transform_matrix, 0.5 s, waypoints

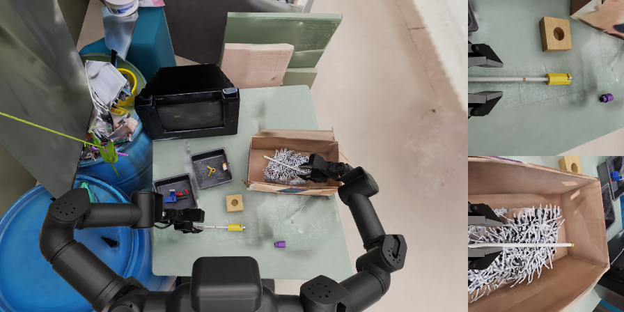R 521 -311 94, 26 61 -75, 95 -28 10, 29. L 290 114 61, 0 -54 -84, -100 2 -1, 35. Camera 76 -7 1314, 38 -1 -92, 2 -100 2
right matrix: 0.155 0.954 0.255 0.521 0.744 -0.283 0.606 -0.311 0.650 0.096 -0.753 0.094; gripper: 0.029
left matrix: -0.017 -1.000 -0.004 0.290 -0.839 0.016 -0.545 0.114 0.545 -0.006 -0.839 0.061; gripper: 0.035

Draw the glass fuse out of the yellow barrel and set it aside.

right matrix: 0.147 0.956 0.254 0.500 0.745 -0.277 0.607 -0.262 0.651 0.100 -0.753 0.154; gripper: 0.030
left matrix: -0.016 -1.000 -0.006 0.291 -0.838 0.016 -0.545 0.115 0.545 -0.004 -0.839 0.062; gripper: 0.036
